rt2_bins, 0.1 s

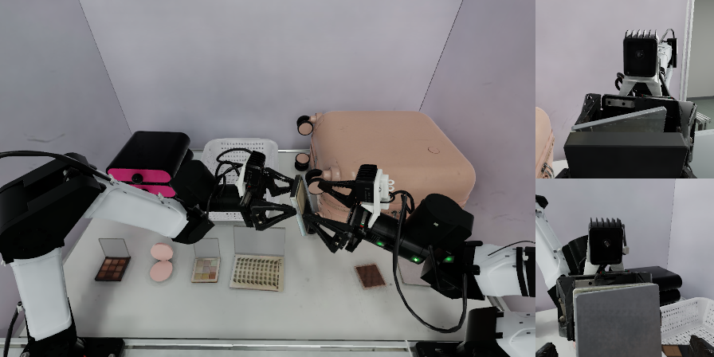R 181 -89 315, 41 90 17, 91 -42 4, 80. L 194 -44 312, -23 -94 25, -97 23 0, 62. Camera -166 0 682, 75 1 -67, 1 -100 0

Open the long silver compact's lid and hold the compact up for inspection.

0 129 126 129 127 127 122 69 128 128 129 127 128 129 122
